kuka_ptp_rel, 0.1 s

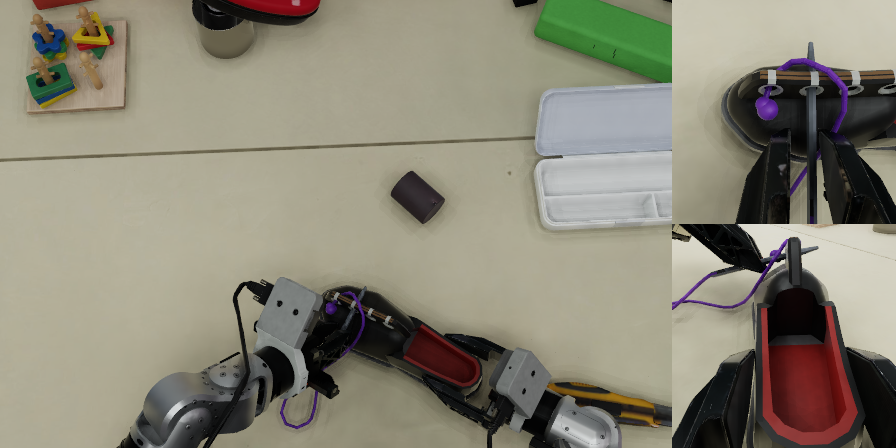R joints 2 -35 13 1 27 -11 46, 249 -90 35, 52 83 -18, 85 -53 -1, 49. L joints -29 34 -19 -21 -74 62 16, 281 22 49, 50 -62 -61, -54 -77 34, 16. Camera 66 31 930, 36 -1 -93, -3 -100 0

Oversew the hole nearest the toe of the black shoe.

R: GRIP(6.5)
L: PTP_REL {A1 5.77, A2 1.36, A3 0.18, A4 -3.20, A5 3.63, A6 -4.26, A7 -2.24}
L: GRIP(17.1)
